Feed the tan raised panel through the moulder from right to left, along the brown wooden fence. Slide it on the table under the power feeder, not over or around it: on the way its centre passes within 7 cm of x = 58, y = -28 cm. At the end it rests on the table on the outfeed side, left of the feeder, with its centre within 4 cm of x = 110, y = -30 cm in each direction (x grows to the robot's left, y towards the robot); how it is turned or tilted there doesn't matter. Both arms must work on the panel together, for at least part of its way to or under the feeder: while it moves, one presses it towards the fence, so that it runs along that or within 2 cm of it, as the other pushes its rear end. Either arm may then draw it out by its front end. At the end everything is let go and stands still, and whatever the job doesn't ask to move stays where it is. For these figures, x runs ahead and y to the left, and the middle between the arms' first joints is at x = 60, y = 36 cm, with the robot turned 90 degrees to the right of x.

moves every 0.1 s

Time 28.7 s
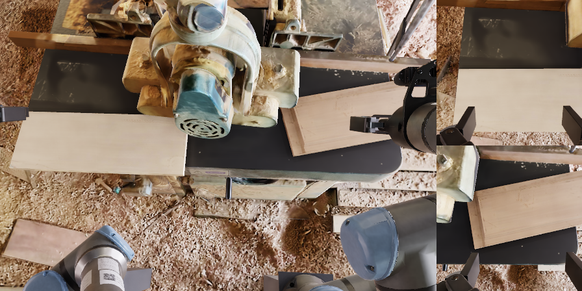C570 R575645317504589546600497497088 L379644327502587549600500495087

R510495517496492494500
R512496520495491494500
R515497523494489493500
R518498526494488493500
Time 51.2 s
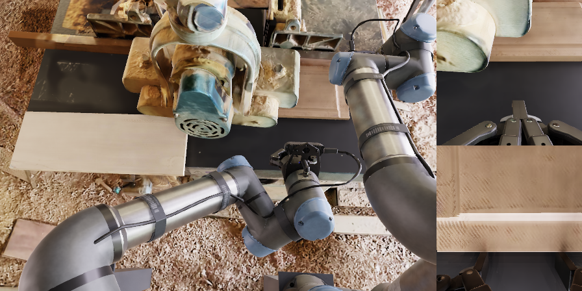C570 R595717372483599501506500600071 L540702326503566575600501495000

R483497502500500502500 L485493493499502500500
R484497502 L485494493
R484498502500500502500 L485494493
R486499502 L487495494500501500500
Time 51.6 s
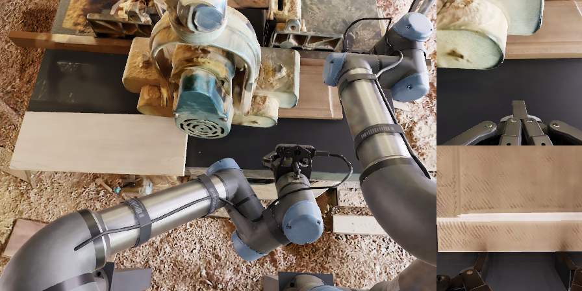C570 R589717372481598500506501600071 L535700323505567574600500494000

R485498502 L487494494
R484498502501500502500 L486495494500502500500
R482498502 L485494493
R482498502 L485494493499502500500
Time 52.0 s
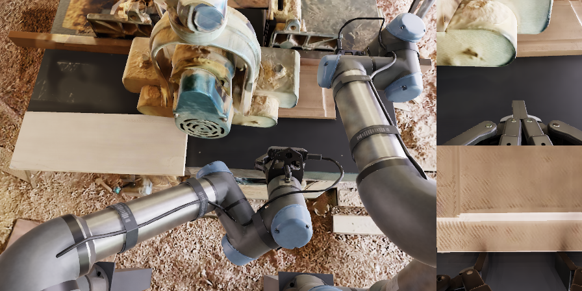C570 R584717373479598501506501600071 L531699321506567574600501492000

R482497502500500501500 L485494493
R483498502501500502500 L484494493
R488498502 L490496495
R489498502 L490496495500501500500
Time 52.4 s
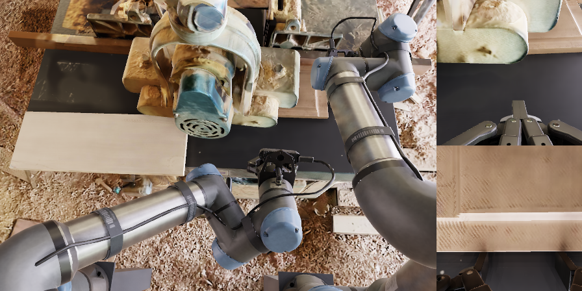C570 R579717374478598501506500600071 L526697319507567574600501491000

R488498502 L489496495
R485498502 L484494493500502500500
R485498502 L485494493
R485498501 L484494493499502500500
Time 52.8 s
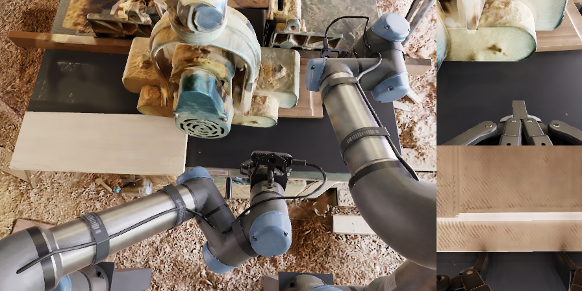C570 R574717374478598501506500600071 L521696317508568573599501489000

R488497501 L489496495
R487497501 L488496495
R486498502 L488496494500501500500
R488498502 L489496495
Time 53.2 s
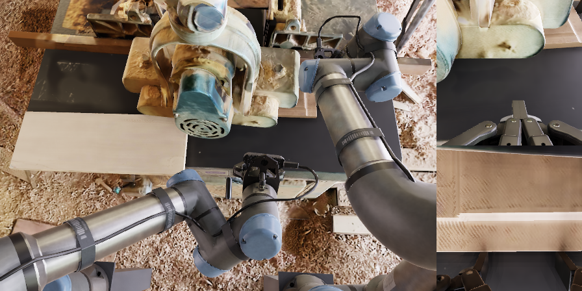C570 R570717374478598501506500600071 L517694315509568573599501487000

R491498501 L490496495
R493498501 L489496495500501500500
R496497500501500508500 L485495493499502500500
R501495500501500516500 L485494493
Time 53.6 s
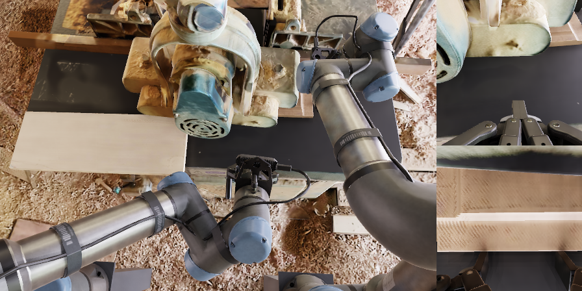C570 R568717374473596501506500600071 L513693313510569572599500486000

R502496500501500522500 L485495493
R498497501501500522500 L484495493500501500500
R496498501502500522500 L484495493
R495497501502500522500 L484494493500502500500
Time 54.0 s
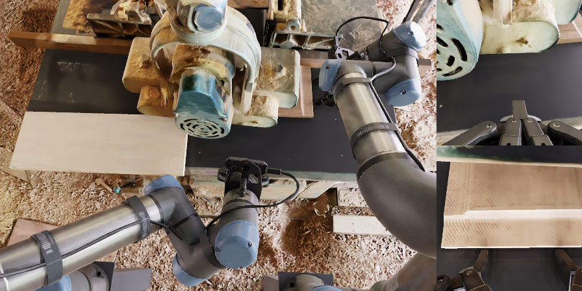C570 R567716374447585503506501600071 L508691311511569572599500484000

R495497501502500522500 L485495493
R495497501502500522500 L485495493499502500500
R494498501502500520500 L485495493
R492498501501500518500 L485495493499502500500
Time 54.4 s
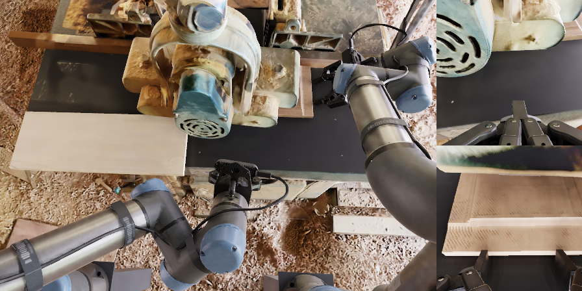C570 R565715375427568504506500600071 L503689308513569571598500482000

R488498502501500512500 L484496493
R486498502501500507500 L485495493
R489499502 L490497495
R489500501500499502500 L491497495499501500500
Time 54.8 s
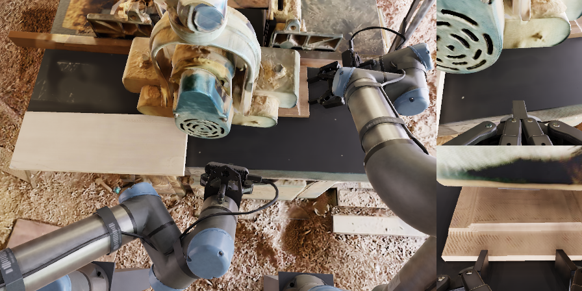C570 R562714375421561505506500600071 L499688306513570570598500481000

R489500501500500503500 L490498495
R486500501500500503500 L488497494499502500500
R489500501 L490497496
R491500501500499502500 L491497496
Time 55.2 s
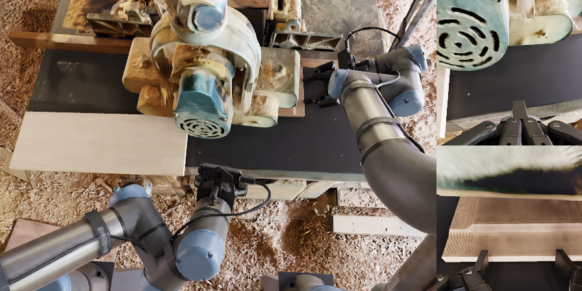C570 R558714376419559505506500600071 L495687305515570570598500479000

R493500501 L492497496
R493500501 L492498496
R493500501500500501500 L492498496500501500500
R493500500 L492499497
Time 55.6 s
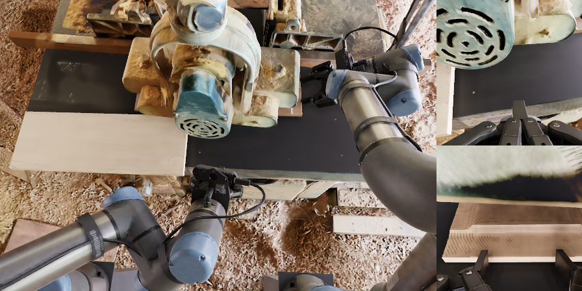C570 R556714376419558504505500600071 L493686304515570570598500479000

R494500500 L493499497
R494500500500500501500 L495499498
R495499500 L495498497
R496500500 L496499497
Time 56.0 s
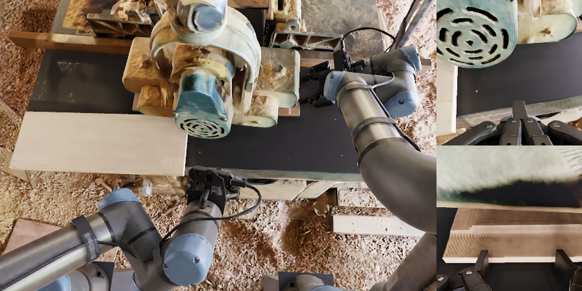C570 R554714376418557505506500600071 L491686303515570569598500479000

R496500500500500501500 L496499498500501500500
R496500500 L497500498
R495500500 L496499498
R496500501500500501500 L497499498
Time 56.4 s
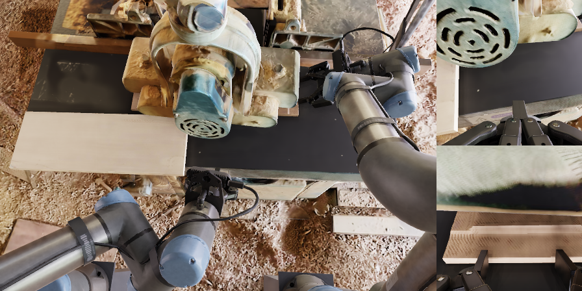C570 R553714376417556505506500600071 L490685303516570569597500478000

R496500501 L497499498
R496500500 L497500499
R496500500 L496500498
R496500500500500501500 L497500498
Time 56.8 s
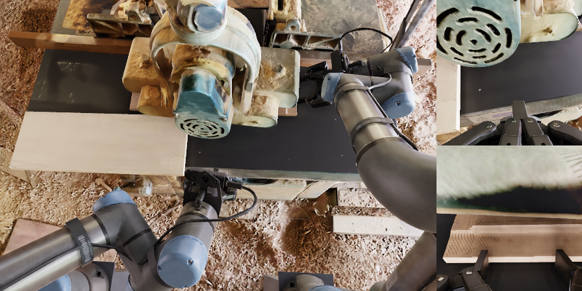C570 R552714376417555505506500600071 L490685302516570569597500478000

R497500500 L497499498
R496500500 L497500499
R496500500500500501500 L497499498499501501500
R496500500 L497500498
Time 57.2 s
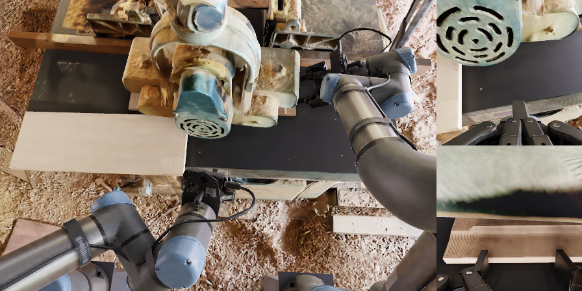C570 R551714376416554505506500600071 L489685302516571569597500477000

R497500501 L497499498
R497500500 L498499499
R498500500 L498499499
hold
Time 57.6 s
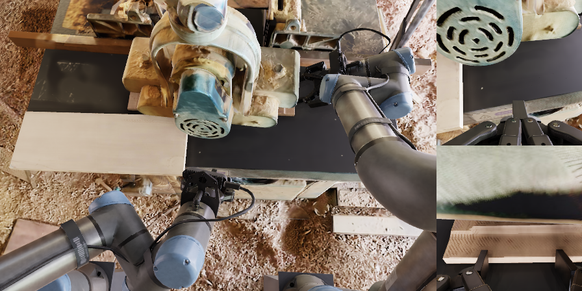C570 R550714376416554505506501600071 L488685302516571569597500477000

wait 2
L496500502
L488499511499499501500
L475497523497497503500
L460495533495496504500
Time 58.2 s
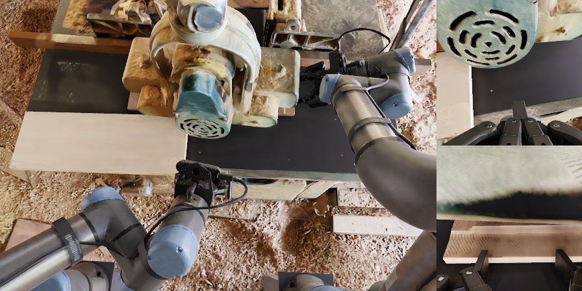C570 R550714376416554505506501600071 L482684307513573567598502479000

L448492539493496504500
L438490540492496504500
L430490537491495504500
L425487533492494503500
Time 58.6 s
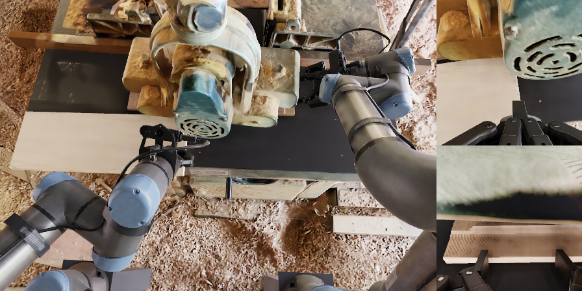C570 R550714376416554505506501600071 L460681320505580560599505484000

L423486526492494501500
L424486519493495500500
L429486512494496498500
L437487506495496498500
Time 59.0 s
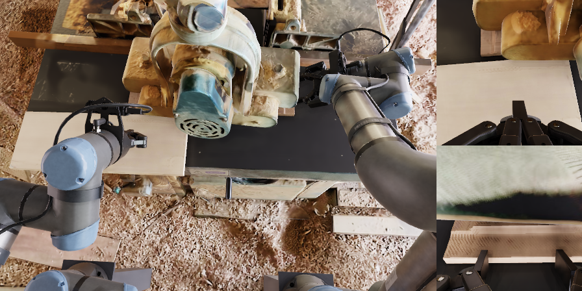C570 R550714376416554505506501600071 L433677327502585552599504490000

L446487501497496497500
L457489498498496498500
L468491498499497498500
L482496498
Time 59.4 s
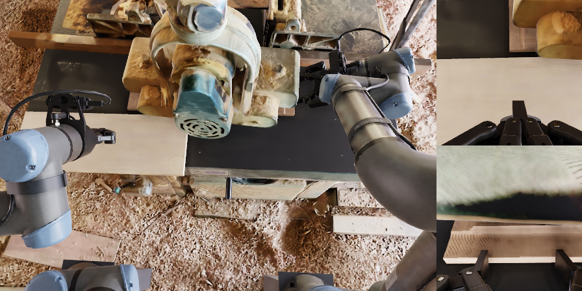C570 R550714376416554505506501600071 L418674326502587550600501494000

L492496500
L498498500
hold
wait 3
L500499503499500499500
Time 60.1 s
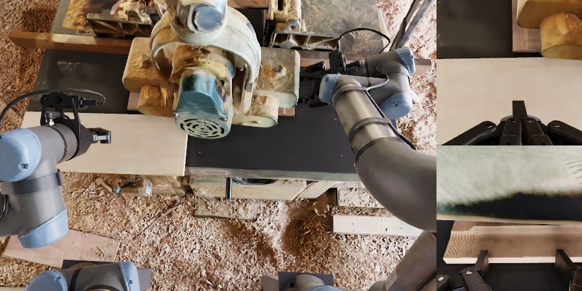C570 R550714376416554505506501600071 L417673326502587550600500494000

L499499513497501498500
L497499528494502497500
L494501544492502495500
L491504557490502494500
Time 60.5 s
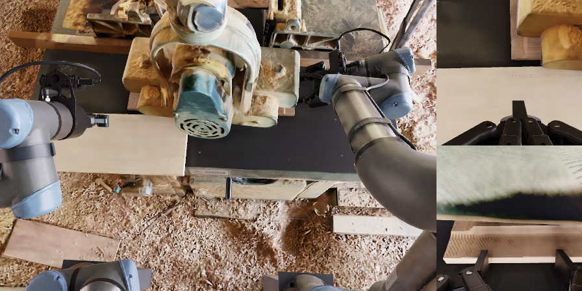C570 R550714376416554505506501600071 L415673337508590543600495493000

L487510568488503492500
L482517576487503490500
L477526580487503488500
L472534581488502488500
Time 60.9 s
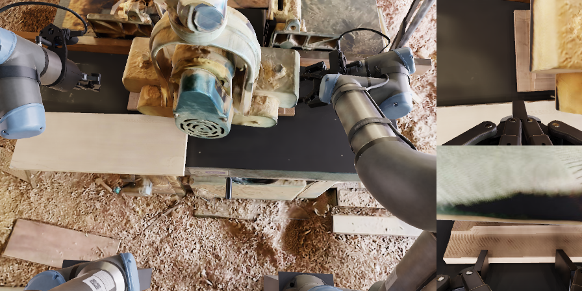C570 R550714376416554505506501600071 L409677361519593530598483491000

L470541578489502488500
L468545572489501488500
L470547562491500489500
L473544551493500490500
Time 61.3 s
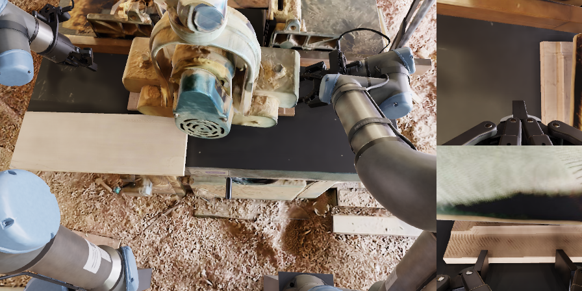C570 R550714376416554505506501600071 L397695389535592517594466493000

L479537537495499492500
L486523523496500495500
L494511509
L498504502
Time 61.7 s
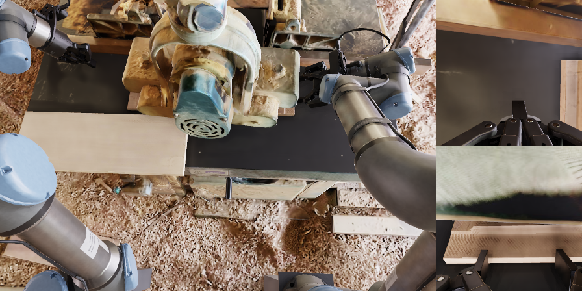C570 R550714376416554505506501600071 L392702397540591513592460495000

hold
hold
hold
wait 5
R494500501500499503500
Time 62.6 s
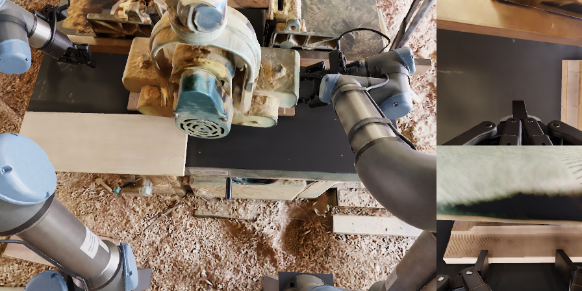C570 R550714376416554505506500600071 L392703397540591513592460495000

R488500502501499505500
R488501501500499504500
R488502501500500504500
R487503500499500506500
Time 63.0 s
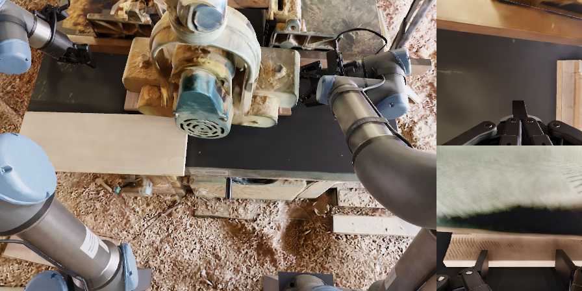C570 R546713377413549505505500600071 L392703397540591513592460495000

R488503500500500506500
R488504500500500506500
R486503501500500507500
R488503501499500506500
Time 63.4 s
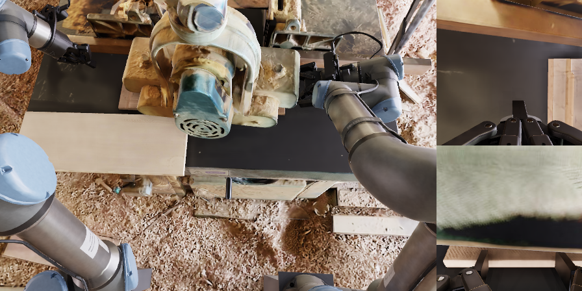C570 R541713377409541505505499600071 L392703397540591513592460495000

R490503500
R491504500
R497503499499501497491
R507503498499502495491
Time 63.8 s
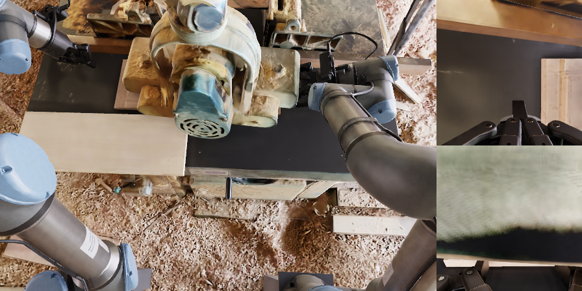C570 R539713377409542505506500600066 L392703397540591513592460495000

R515502497499502493491
R516500497499502493487
R516499497499502493487
R517498497499503493487
